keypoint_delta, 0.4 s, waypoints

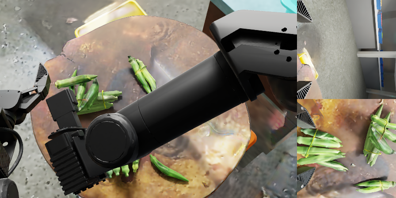R -71 746 197, 16 94 29, 89 -26 37, 79. L -291 663 379, -3 29 96, 100 0 3, 108. Camera 957, 0 92 40, 100 0 0

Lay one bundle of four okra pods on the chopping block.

R506529509496501498503498501
